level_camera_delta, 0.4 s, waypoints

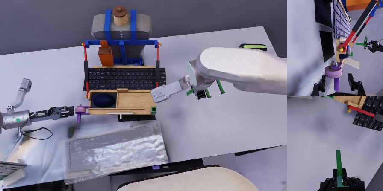R 181 634 294, 13 96 24, -31 -19 93, 11. L -288 734 243, 92 30 27, 31 -95 -1, 51. Camera 848, 0 92 39, 100 0 0

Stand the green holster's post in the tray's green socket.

R384495461484529491489 L500500500500500500501
